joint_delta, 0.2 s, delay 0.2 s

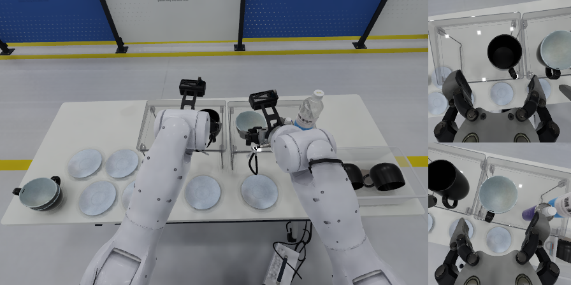R joints -53 -82 67 -100 -78 13 75, 577 -103 245, 74 19 -64, 24 -97 0, 120. L joints 44 -93 -67 -87 87 18 -83, 595 79 254, 68 -7 -73, -11 -99 -1, 120. Camera 157 31 780, 57 1 -82, -1 -100 -2

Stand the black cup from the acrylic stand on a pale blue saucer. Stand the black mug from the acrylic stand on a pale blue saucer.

R501502498500503502499500 L461492517543488525484500
